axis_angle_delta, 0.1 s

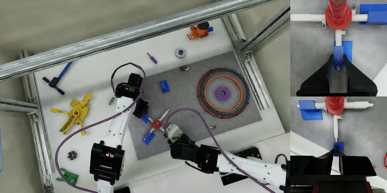R 158 -62 33, 43 27 -87, 54 -84 1, 17. L 328 50 30, -14 -10 -98, -55 83 -1, 17. Camera 233 70 956, 18 -5 -98, -28 -96 0

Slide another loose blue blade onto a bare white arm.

right position: 0.6 0.3 -0.1; rotation: -0.64 0.14 0.76 0.5; gripper: 0.0
left position: 0.0 0.0 0.0; gripper: 0.0
